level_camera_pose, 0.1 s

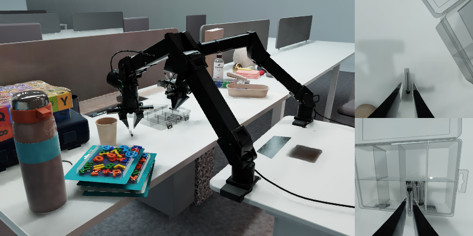R -12 404 1184, -29 95 6, 62 15 77, 8. L -176 431 1046, -7 96 26, 96 0 27, 18. Camera 465, 0 36 93, 100 0 0
R497601546471595506562515577008 L456608512493596526596500527018

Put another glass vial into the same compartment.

R497604546472596506563514577002 L456611512493596527596500527018
